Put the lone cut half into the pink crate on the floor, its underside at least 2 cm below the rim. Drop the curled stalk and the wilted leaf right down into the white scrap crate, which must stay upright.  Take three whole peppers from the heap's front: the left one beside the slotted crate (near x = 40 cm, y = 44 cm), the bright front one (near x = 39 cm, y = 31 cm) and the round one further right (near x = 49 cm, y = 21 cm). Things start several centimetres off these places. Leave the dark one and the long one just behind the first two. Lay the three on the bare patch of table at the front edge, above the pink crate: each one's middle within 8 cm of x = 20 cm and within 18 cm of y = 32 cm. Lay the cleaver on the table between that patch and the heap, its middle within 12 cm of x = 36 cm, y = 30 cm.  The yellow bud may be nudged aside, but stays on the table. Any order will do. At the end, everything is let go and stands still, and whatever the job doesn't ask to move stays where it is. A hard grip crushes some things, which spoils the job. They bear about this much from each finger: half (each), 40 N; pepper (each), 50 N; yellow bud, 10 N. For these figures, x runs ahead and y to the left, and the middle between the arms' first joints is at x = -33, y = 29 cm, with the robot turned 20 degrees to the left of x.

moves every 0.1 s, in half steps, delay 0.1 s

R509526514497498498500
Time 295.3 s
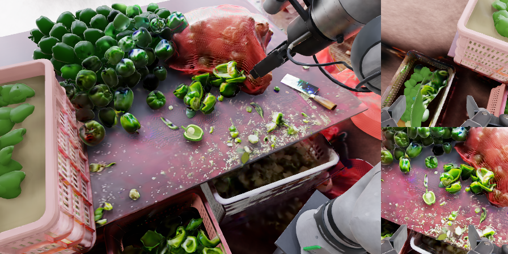C555 R537597360468588535572499569089e634548243 L379597206465587534573502569089e499549114

R516550529495496494500
R517550530495496494500
R522560544494496491500
R525568554496494489500
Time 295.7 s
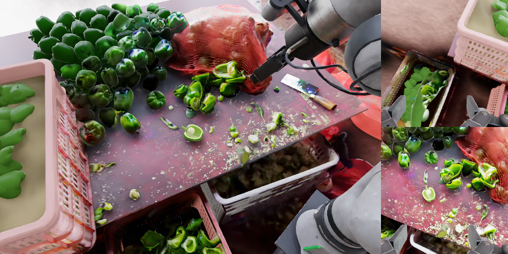C555 R539602361469590531572501570089e633545246 L379597206465587534573502569089e499549114

R530576563494494488500
R526564555496494489500
R526566555496494489500
R527568558497494488500
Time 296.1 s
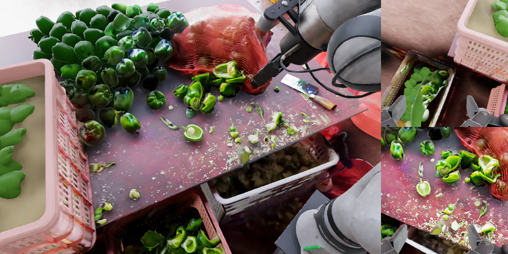C555 R542612367472592526570501571089e629539252 L379597206465587534573502569089e499549114

R530574563495494486500
R528560556497494488500
R528562559497494488464
R529564564495492486464
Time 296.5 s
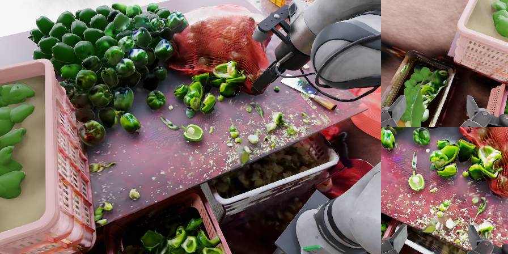C555 R545623372476594522569501573088e623532260 L379597206465587534573502569089e499549114

R533570570495492486467
R527558560496494489478
R525562564495494486488
R522564564495492486500
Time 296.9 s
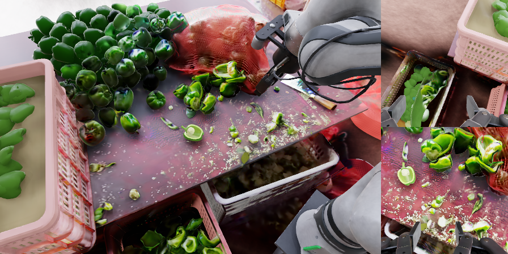C555 R550634378480597517567500574053e615526271 L379597206465587534573502569089e499549114

R522572567495490486500
R517560560496492489500
R517564560496492489500
R517566563493492490500
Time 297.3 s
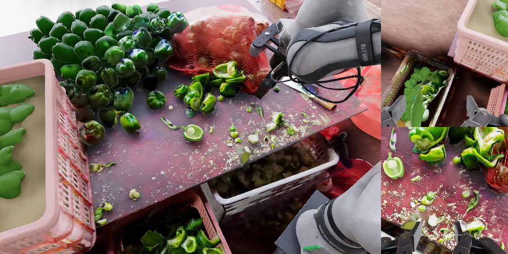C555 R553643384485598514565499576053e609522281 L379597206465587534573502569089e499549114

R518572566493492490500
R514560561494494491500
R515564564496494489500
R516568565494494491500
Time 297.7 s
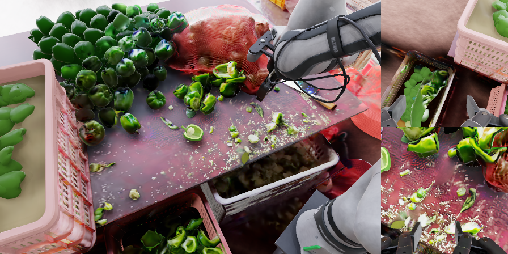C555 R557653389489599509563500578053e599521293 L379597206465587534573502569089e499549114

R519576567493492490500
R519564562496494489500
R519568564497494488500
R519568564497494488500
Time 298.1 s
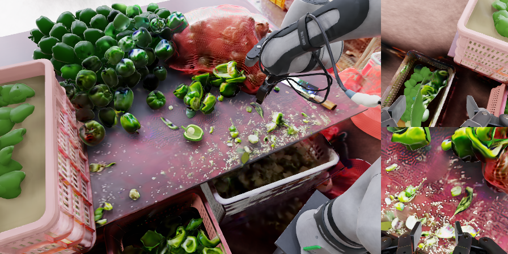C555 R560663395493600504561501579053e587522304 L379597206465587534573502569089e499549114

R517566563497494490500
R517562560497494490500
R511546551500494493500
R509538544501496496500
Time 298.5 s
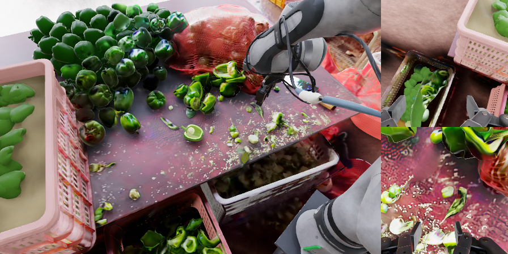C555 R562672400497600500559501581053e576526314 L379597206465587534573502569089e499549114

R507532540
R505526536
R506524535503498500500
R504520531
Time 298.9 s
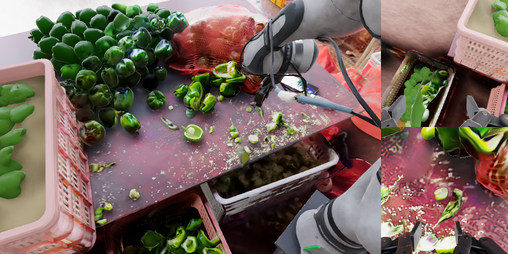C555 R564677403500600499558501581053e570529319 L379597206465587534573502569089e499549114

R503518530
R501518528
R501518528502498501500
R501514526
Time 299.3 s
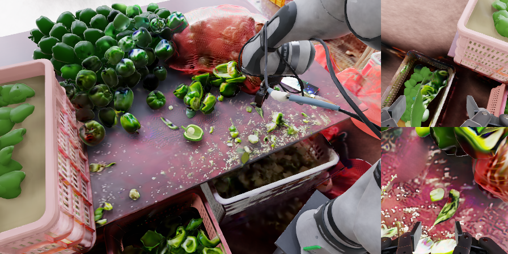C555 R565680405501600499558501581053e568531322 L379597206465587534573502569089e499549114

R499508524
R497504520
R496500519
R495498516
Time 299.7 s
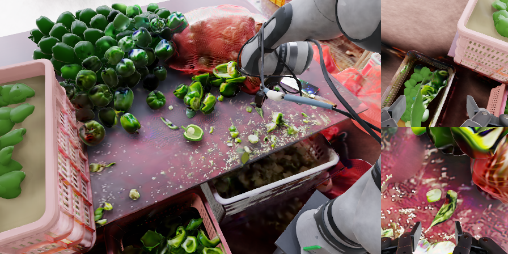C555 R565681406501600499558500582053e567532324 L379597206465587534573502569089e499549114

R495498516
R498498513
R498500509
R499502504
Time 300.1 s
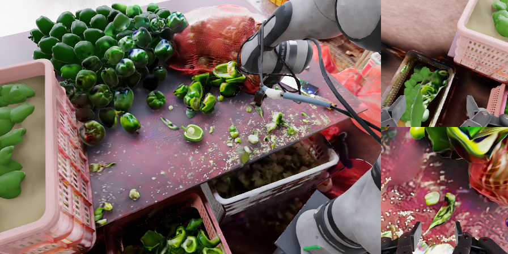C555 R565681408500600499558501582053e567533324 L379597206465587534573502569089e499549114

hold
hold
hold
hold
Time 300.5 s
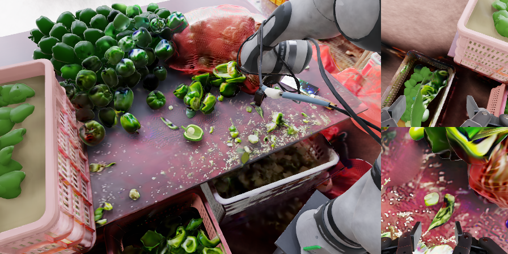C555 R565681408500600500557500582053e567533325 L379597206465587534573502569089e499549114

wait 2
R503504502
R504508505
R505514506500502500500
R507516510
R507518510
R506518512501502498500
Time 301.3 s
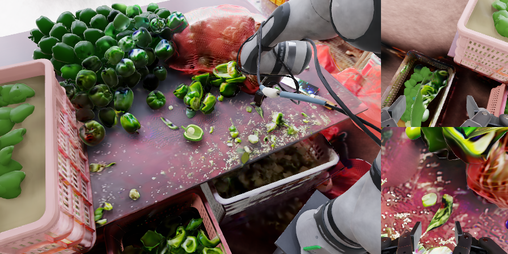C555 R565683409500600500558500581053e566534326 L379597206465587534573502569089e499549114

R504518508
R501520506
R500520503
R500520503
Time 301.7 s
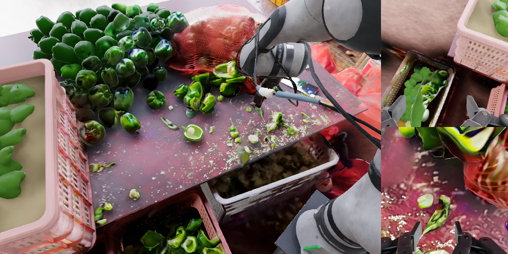C555 R566685410500600500559500581053e565536328 L379597206465587534573502569089e499549114

R500520503
R500520503
R499520504
R499518504
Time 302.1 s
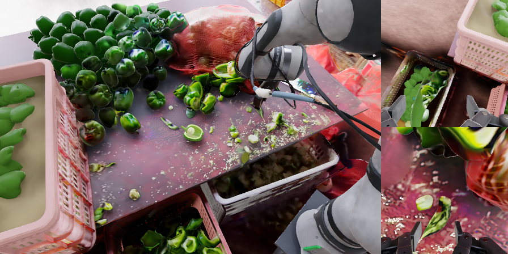C555 R566688409500600500559500581053e564537330 L379597206465587534573502569089e499549114

R501518506
R502518504
R500520503
R500520503
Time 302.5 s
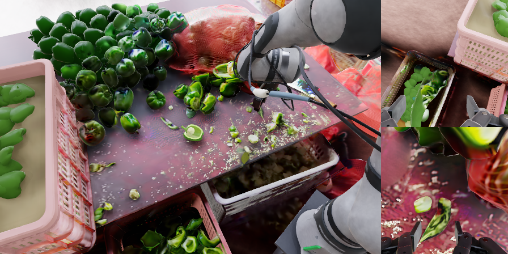C555 R566691410500600500559500581053e563539332 L379597206465587534573502569089e499549114

R499520504
R499516504
R499512504
R499508504
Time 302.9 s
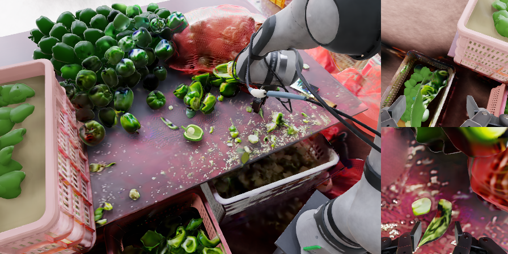C555 R566694409500600500559500581053e562540333 L379597206465587534573502569089e499549114

R499506504
R499506504
R500506503
R500506503
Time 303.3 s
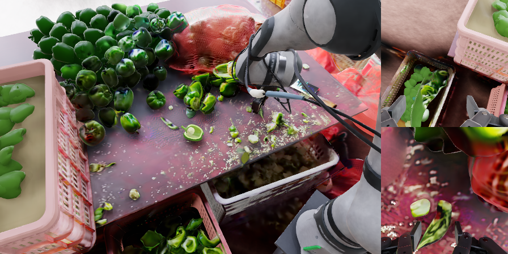C555 R566695410500600500559500581053e562541334 L379597206465587534573502569089e499549114

R500506503
R500506503
R498506503
R499508502
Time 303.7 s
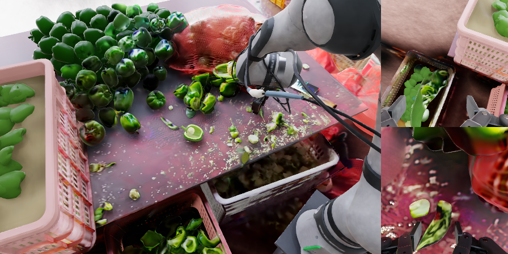C555 R566696410500600500559500581054e562541335 L379597206465587534573502569089e499549114

R499510502
R500500500
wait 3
R499498502
R498494503
R498494503
R499494502
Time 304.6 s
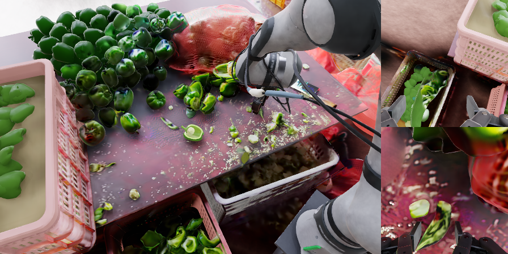C555 R566696410500600500559500581054e562541335 L379597206465587534573502569089e499549114

R499496502500500500460
R500496500500500500460
R500496500500500500460
R501492496498500499461
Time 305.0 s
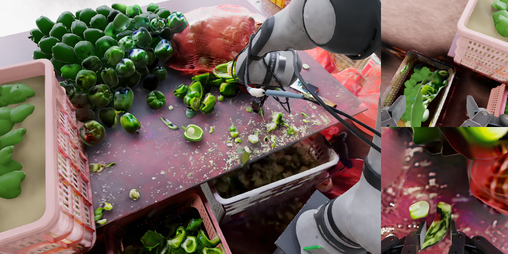C555 R566695410500600501559500581036e562541335 L379597206465587534573502569089e499549114

R503488492498500499469
R502488491498500499470
R502488491498500499470
R502488491498500499470
R502488491
R502488491
R502488491
R502490491
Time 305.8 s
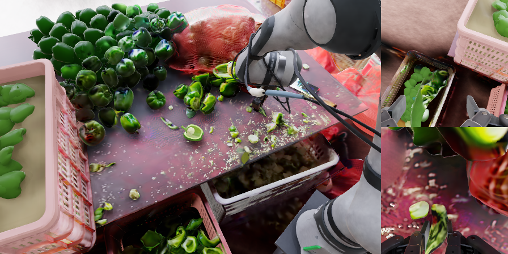C555 R566695411500600501559499581030e562541334 L379597206465587534573502569089e499549114

R502462487
R503438482
R505416474
R506404465
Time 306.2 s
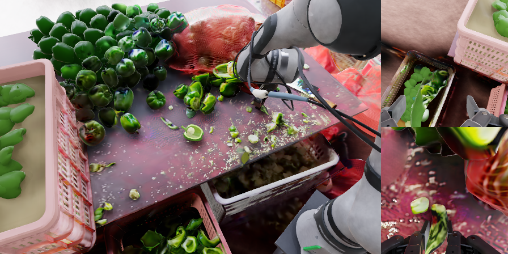C555 R567689410502600501558499581030e564537330 L379597206465587534573502569089e499549114

R504428465
R502456471
R499482482
R500498490
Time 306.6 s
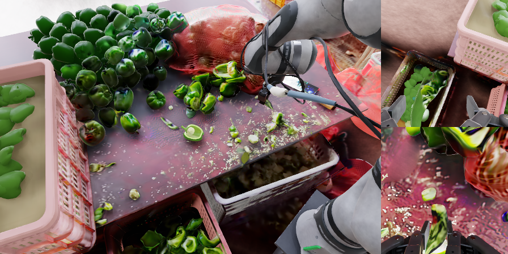C555 R567680407500600501558499581030e569532323 L379597206465587534573502569089e499549114

R499504494
R500504497
hold
hold
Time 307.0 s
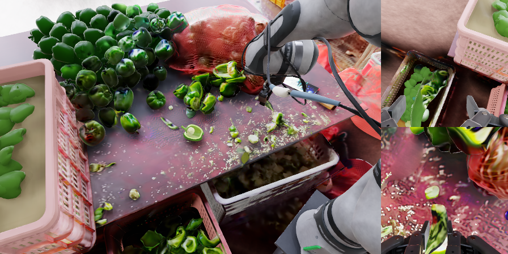C555 R567680406500600500559500581030e569531323 L379597206465587534573502569089e499549114

R502502504
R502502504
R502502504
R502502504
R502502504
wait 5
R499500504
hold
hold
hold
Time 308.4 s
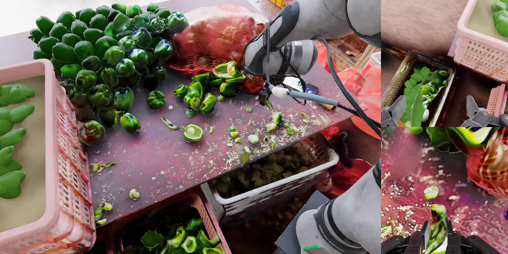C555 R567680406500600500559500581030e569531323 L379597206465587534573502569089e499549114

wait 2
R496502475497490500490
R495504451493480500490
R491506423490468500490
R485504401488462503490
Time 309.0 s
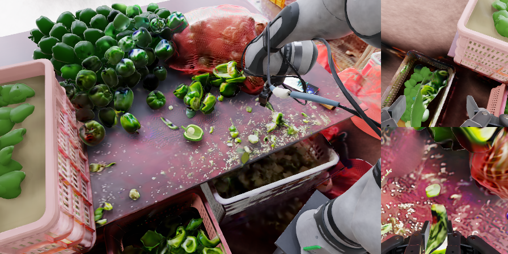C555 R568681403502600497554501584030e569531322 L379597206465587534573502569089e499549114

R481500403489464504490
R477494398490462507490
R476492392490460507490
R478490403490462507490
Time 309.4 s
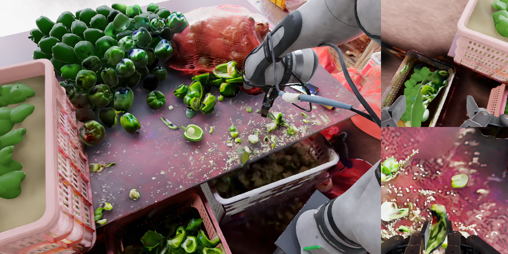C555 R567683391504600491539507592030e571529320 L379597206465587534573502569089e499549114

R477490398490462507490
R478492393488460509490
R478492403491464508490
R479494399490462507490
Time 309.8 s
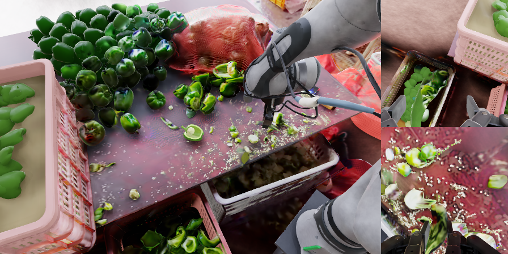C555 R565684380506599486525512596030e573527316 L379597206465587534573502569089e499549114

R478494393490458507490
R479492404490462507490
R479494399488462509490
R478494396488460509490
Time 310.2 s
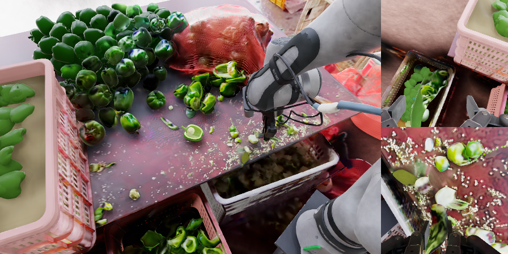C555 R564685368508598481508518598030e575525312 L379597206465587534573502569089e499549114

R481494406491464508490
R481498406490462507490
R480500410490464507490
R481502418491464508490
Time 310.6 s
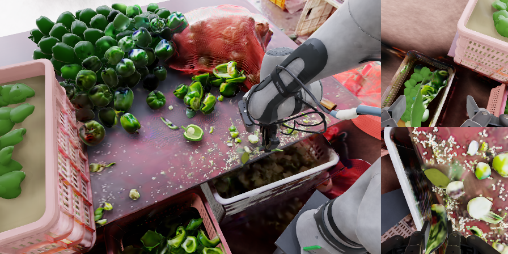C555 R562686356511597477491524597030e577524309 L379597206465587534573502569089e499549114

R484500435494472508490
R487506448497480508490
R488510459500488507490
R489514464500492507490
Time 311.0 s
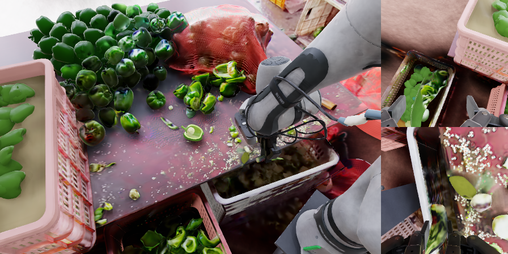C555 R561687348514595474480529594030e577524308 L379597206465587534573502569089e499549114

R487516470502494507490
R485518474502496507490
R486520475502496507490
R488522476502496507490
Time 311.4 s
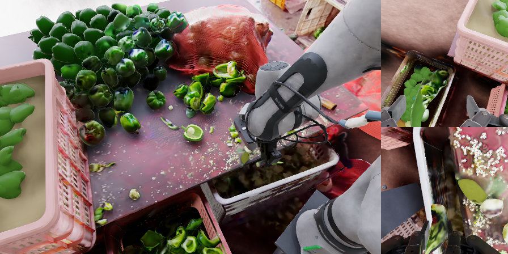C555 R561689344514595473478530593030e576524308 L379597206465587534573502569089e499549114

R488522476502496507490
R489518482502498507490
R491514486502498507521
R490510490505498506521
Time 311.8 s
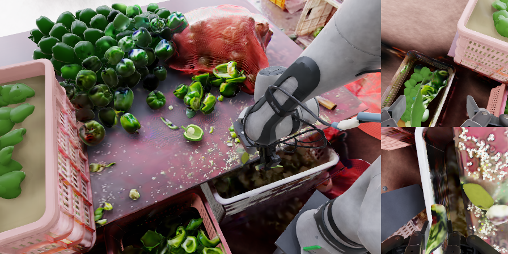C555 R561691342514595473478530593030e574525309 L379597206465587534573502569089e499549114

R492506491505498506521
R490506490505498506513
R490504490504498505500
R493504490504498505500
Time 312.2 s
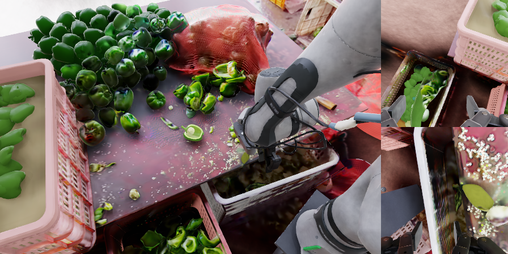C555 R560691342513596474478529593051e573525309 L379597206465587534573502569089e499549114

R495502494
R497500498
hold
R497496500
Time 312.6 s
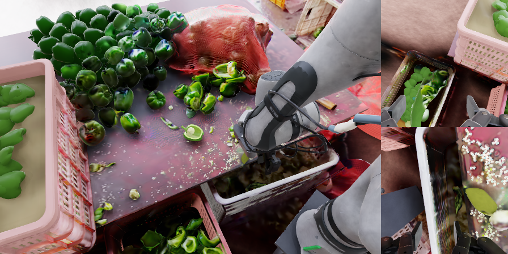C555 R560692341512596475476527593051e573525309 L379597206465587534573502569089e499549114

R497496500
R497496500
R497496500
hold
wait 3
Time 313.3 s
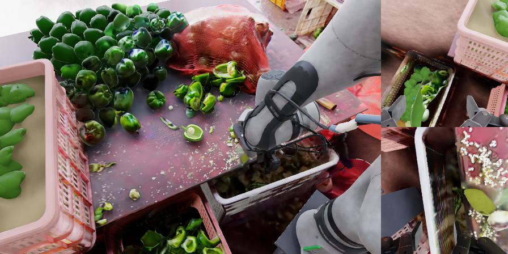C555 R559692342512596475476527593051e574524309 L379597206465587534573502569089e499549114

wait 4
R496472505500508500500
R492444511503516500500
R470432527506524499500
R450430540510530500500
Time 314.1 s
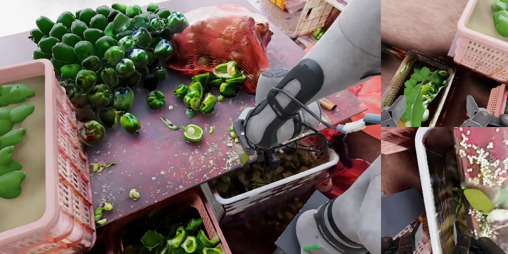C555 R558689342511596475480527594051e576524307 L379597206465587534573502569089e499549114

R439438547510532500500
R431458551508530496500
R425476553508528493500
R417492553506528492500
